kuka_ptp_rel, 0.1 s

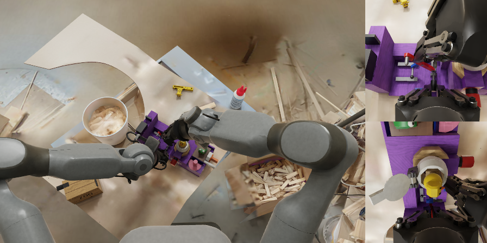R joints 65 69 -119 102 -61 16 4, 516 15 85, 28 45 -85, -85 53 0, 6. L joints 141 60 -87 -111 -128 19 -45, 474 8 22, 44 -24 -87, -53 -85 -3, 12. Camera 70 -43 1113, 44 -2 -90, -3 -100 1

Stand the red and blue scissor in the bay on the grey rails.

R: GRIP(0.0)
L: PTP_REL {A1 -0.02, A2 -0.21, A3 0.07, A4 -0.31, A5 0.08, A6 -0.11, A7 -0.09}
L: GRIP(0.0)
